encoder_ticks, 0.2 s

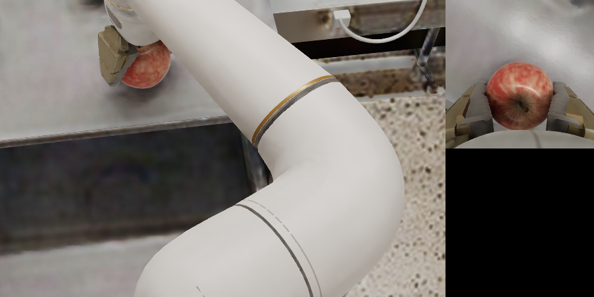R joints 24 35 7 46 -6 90 -2, 727 -7 34, 16 10 -98, 51 -86 0, 83. Camera 155 -57 687, 53 -6 -84, -12 -99 0
2322,2443,2124,2566,1977,3076,2025,83

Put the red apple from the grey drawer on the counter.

2323,2442,2125,2569,1978,3075,2026,50
